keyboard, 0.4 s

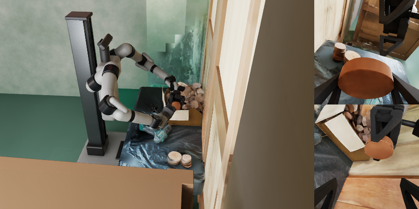R 83 1042 1429, 39 37 84, 45 -87 18, 84. L 122 1060 1524, -11 19 -98, -94 -33 4, 62. Camera 1311, 0 56 83, 100 0 0

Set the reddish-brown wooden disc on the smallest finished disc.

R> d5 r2 w4 i2 q2 l2 L> a1 r4 s13 k3 q1 x7
